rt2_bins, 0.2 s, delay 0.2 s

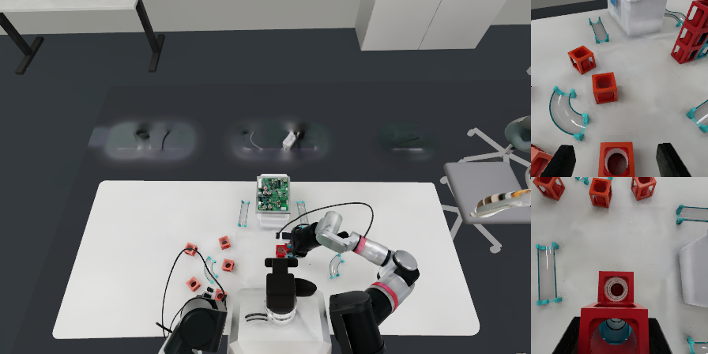R 310 -66 189, 2 53 -85, 100 -4 0, 45. L 127 248 117, 79 -31 -53, -37 -93 0, 66. Camera -89 17 1425, 51 2 -86, 0 -100 -2

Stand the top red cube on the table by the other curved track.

0 128 121 133 128 128 128 159 128 128 128 128 128 128 57
